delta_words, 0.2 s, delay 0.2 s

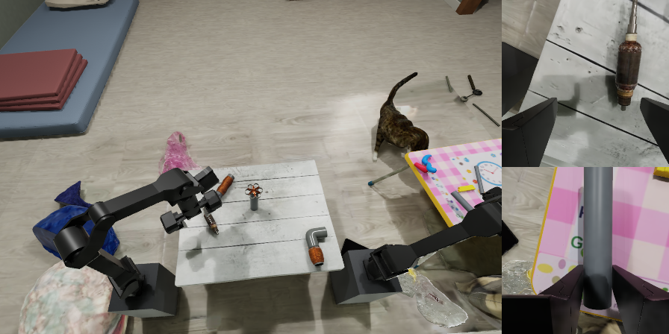R 800 858 365, -14 94 31, 93 2 38, 19. L -195 800 331, -1 100 0, 86 1 52, 69. Camera 902, -1 83 56, 100 1 0

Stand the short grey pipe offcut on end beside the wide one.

R left 8 up 1 away 18 ccw 4 tipright 2 close 7 L right 0 tipaway 0 open 1
